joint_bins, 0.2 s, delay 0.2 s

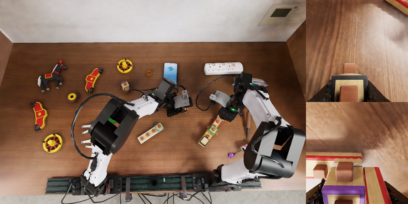R joints -14 97 63 -54 1 -63, 293 -324 60, 4 -3 -100, 76 -65 5, 47. L joints -39 124 75 -4 34 38, 332 -137 32, 3 -75 -67, -100 -4 0, 31. Camera 14 29 860, 39 -2 -92, -2 -100 1

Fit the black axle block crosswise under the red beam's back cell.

128 128 128 128 128 128 3 128 129 129 127 129 128 0
